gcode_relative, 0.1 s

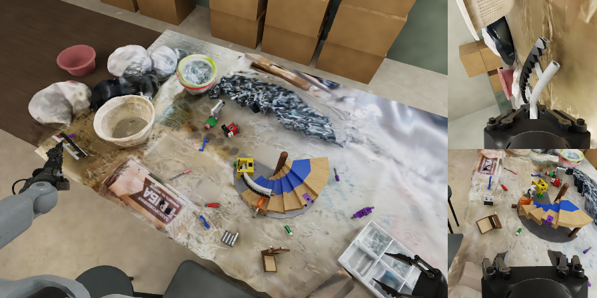R 390 -343 249, 28 65 -71, 96 -14 24, 69. L 375 806 47, 76 57 -29, -40 7 -91, 12. Camera 135 -39 949, 47 23 -85, 44 -90 0

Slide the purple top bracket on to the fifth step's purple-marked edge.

T1 G91 G1 X0.0 Y0.0 Z0.0 A0.0 B0.0 C0.0 S69.5
T2 G91 G1 X1.9 Y-3.1 Z12.9 A0.5 B-0.3 C-0.4 S0.0
